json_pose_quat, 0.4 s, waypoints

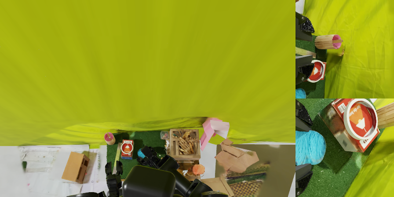R 354 35 22, 44 43 -79, 70 -71 1, 62. L 262 211 192, 87 13 -47, 15 -99 0, 30. Camera 59 21 1600, 41 -1 -91, -1 -100 1
{"right": {"position": [0.354, 0.035, 0.022], "rotation": [0.120, -0.875, -0.359, -0.300], "gripper": 0.062}, "left": {"position": [0.262, 0.211, 0.192], "rotation": [0.037, -0.856, -0.064, -0.512], "gripper": 0.030}}

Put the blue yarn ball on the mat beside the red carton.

{"right": {"position": [0.358, 0.037, 0.011], "rotation": [0.121, -0.875, -0.360, -0.301], "gripper": 0.030}, "left": {"position": [0.263, 0.211, 0.192], "rotation": [0.042, -0.854, -0.066, -0.514]}}
